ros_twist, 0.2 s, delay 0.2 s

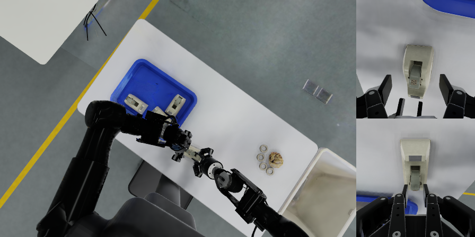R 231 -4 92, -6 42 -91, -99 -14 0, 29. L 230 53 80, -12 -37 -92, 98 13 -18, 71. Camera 306 148 1003, 3 2 -100, 56 -83 0

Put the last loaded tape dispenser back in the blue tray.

right_twist: {linear: {x: 0.007, y: -0.042, z: 0.034}, angular: {x: 0.00, y: 0.00, z: 0.00}}
right_gripper: {position: 0.029}
left_twist: {linear: {x: 0.000, y: 0.000, z: 0.000}, angular: {x: 0.00, y: 0.00, z: 0.00}}
left_gripper: {position: 0.072}
